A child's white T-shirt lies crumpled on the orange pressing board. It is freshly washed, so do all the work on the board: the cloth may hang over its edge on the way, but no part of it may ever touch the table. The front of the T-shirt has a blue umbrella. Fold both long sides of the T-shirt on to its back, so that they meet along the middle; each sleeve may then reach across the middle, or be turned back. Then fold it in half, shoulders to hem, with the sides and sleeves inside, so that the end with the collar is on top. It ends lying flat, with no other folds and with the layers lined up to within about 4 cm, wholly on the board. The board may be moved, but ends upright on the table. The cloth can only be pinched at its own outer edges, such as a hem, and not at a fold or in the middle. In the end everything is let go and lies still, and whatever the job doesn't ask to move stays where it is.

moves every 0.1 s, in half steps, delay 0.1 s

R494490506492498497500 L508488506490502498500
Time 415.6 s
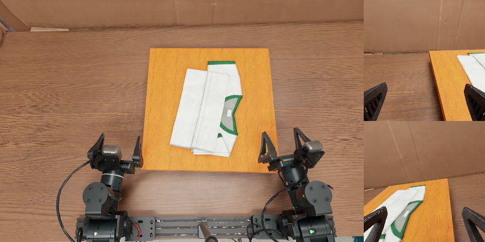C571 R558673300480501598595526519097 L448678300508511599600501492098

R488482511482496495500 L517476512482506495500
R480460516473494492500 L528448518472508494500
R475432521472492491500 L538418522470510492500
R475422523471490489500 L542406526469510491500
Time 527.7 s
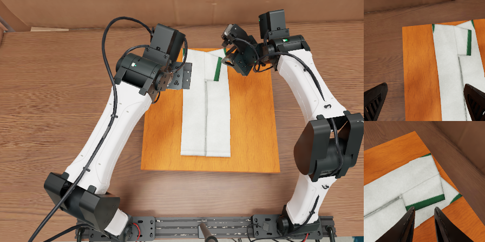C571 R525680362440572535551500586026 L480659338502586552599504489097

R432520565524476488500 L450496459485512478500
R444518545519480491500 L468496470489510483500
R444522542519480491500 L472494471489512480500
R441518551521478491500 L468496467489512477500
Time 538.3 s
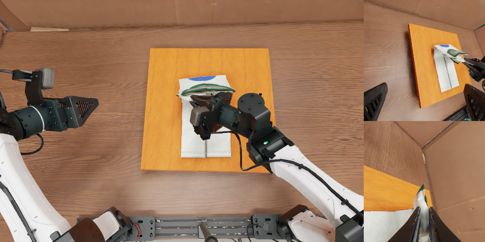C571 R499667320421526555517422561012 L434642309550564558585451480097

R504494449548506504490
R504498452547506503490
R504500455541508502490
R502500459535508502490
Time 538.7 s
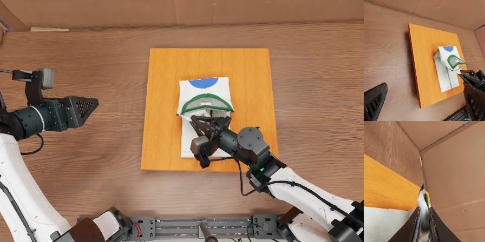C571 R499675307421514559517412544012 L434642309550564558585451480097

R502494479527508502490
R500492486516510499490
R497484489513510499490
R496478487513510502490
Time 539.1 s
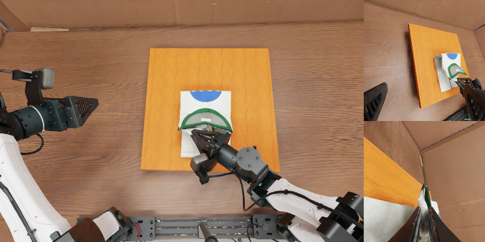C571 R499683300423516561514410541012 L434642309550564558585451480097

R499472493513510505490
R500462500513508507490
R498456504513508507490
R497454503512506510490
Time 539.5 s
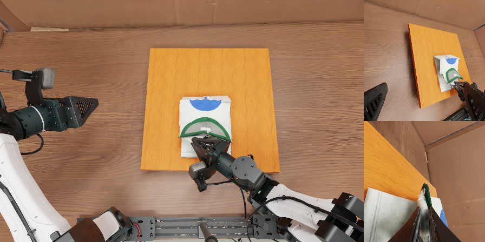C571 R499687297425519563512410541012 L434642309550564558585451480097

R494454500511504509490
R494456500510504510490
R493454501510504510490
R493454501508506512490
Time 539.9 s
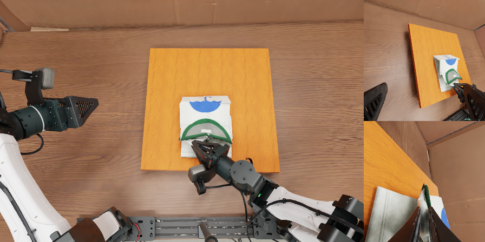C571 R500689295427522564510410542012 L434642309550564558585451480097

R494452506510504513490
R493446510511504514490
R493446513511502514490
R491444511511502514490
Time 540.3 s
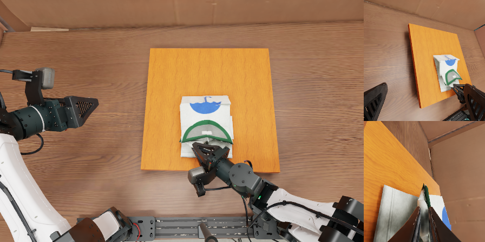C571 R500690294428523565509410542012 L434642309550564558585451480097

R491444511511500514490
R491444511511500514490
R490450510510500513490
R488460508507500510490
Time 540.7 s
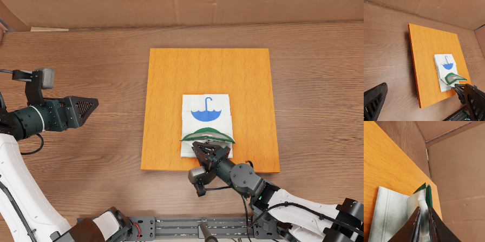C571 R500687294428521566511409541012 L434642309550564558585451480097

R488468508507500507490
R493476507506500506490
R497488503
R499496501
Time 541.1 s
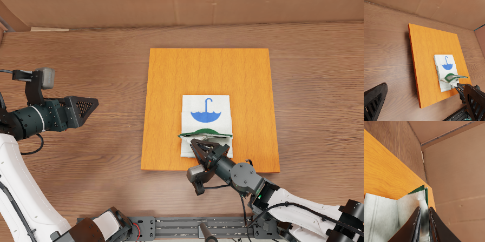C571 R499683295427516566515409538012 L434642309550564558585451480097

hold
hold
hold
hold
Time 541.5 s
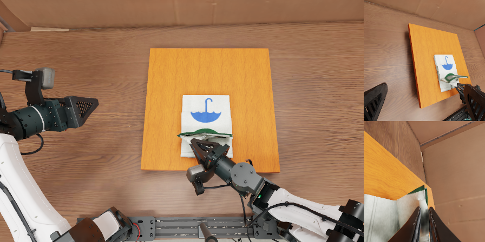C571 R499683295427516566515409538012 L434642309550564558585451480097

hold
R499500499500500500536
R499502499500500500536
R500502500500500500524
R501504501
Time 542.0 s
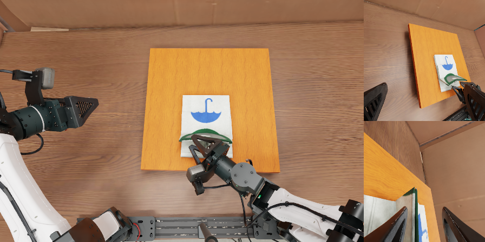C571 R498682295427515566516409537046 L434642309550564558585451480097

R501506501
R500506500
R499506499
R500506500
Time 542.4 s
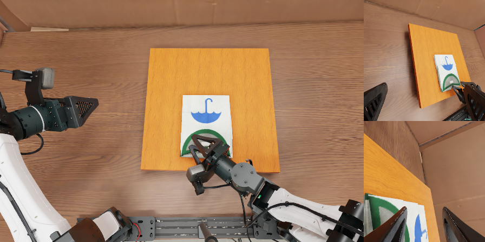C571 R498682295427515566516409537046 L434642309550564558585451480097

R502512496492500497500
R500518492483500497500
R500522483470500498500
R498512480465500503500
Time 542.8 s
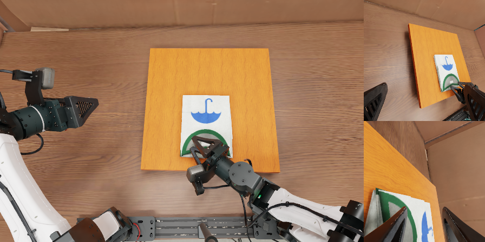C571 R499687295428523565511411543046 L434642309550564558585451480097

R495506477460500508500
R492508477459500509500
R492510474459500509500
R489510471456500509500
